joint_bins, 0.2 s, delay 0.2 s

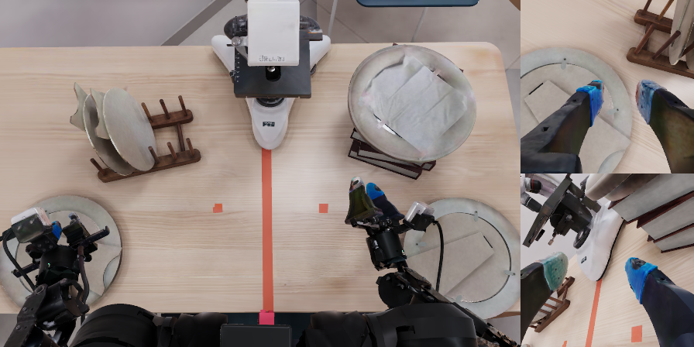R joints -2 39 -47 65 81 28 43, 300 -182 118, 97 22 -6, 10 -64 -76, 50. L joints 50 -52 -13 108 -73 22 -2, 231 347 153, 78 24 -58, 40 -91 15, 26. Camera 7 3 998, 34 1 -94, -2 -100 -1

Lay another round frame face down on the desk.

122 108 149 127 129 131 130 135 128 128 128 128 128 128 128 69
